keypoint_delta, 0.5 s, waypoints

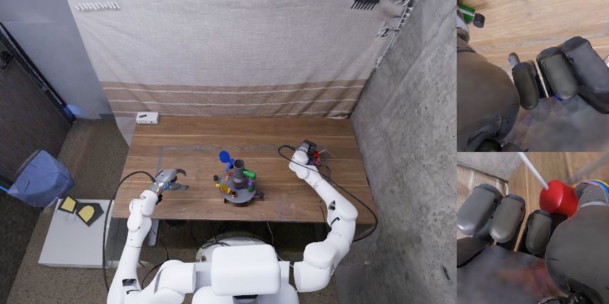R 484 1301 801, 87 50 1, 1 0 -100, 39, tips -52 -141 233, -51 -188 234, -22 -142 136, 2 -144 130, 17 -149 127. L -240 1193 584, 45 89 8, -27 5 96, 57, tips -79 136 216, -78 204 217, -40 150 120, -16 154 117, 1 158 112. Camera 1402, -1 84 54, 100 2 0

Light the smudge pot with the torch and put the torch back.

R501476500500500461499500538r500500500 L500500500499501504502500496t500501500i501499500l500500500
